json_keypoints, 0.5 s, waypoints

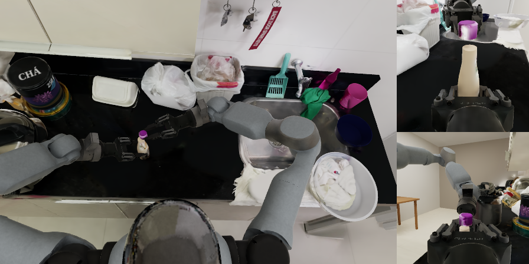R 426 90 403, -33 94 -4, 94 33 0, 28. L 420 101 284, 22 -84 -50, -97 -25 -1, 44. Camera -7 3 1296, 44 -11 -89, -6 -99 10
{"right": {"points": [466.1, -23.2, 408.4, 403.5, 81.9, 403.1, 449.1, 97.9, 403.3]}, "left": {"points": [394.1, 201.2, 344.5, 389.1, 92.9, 283.9, 450.7, 108.5, 284.3]}}

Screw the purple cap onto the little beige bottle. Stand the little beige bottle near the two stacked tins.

{"right": {"points": [463.1, -16.2, 404.1, 412.4, 92.9, 399.9, 431.2, 99.8, 399.9]}, "left": {"points": [394.1, 201.1, 344.7, 410.2, 98.3, 284.1, 429.6, 103.2, 284.2]}}
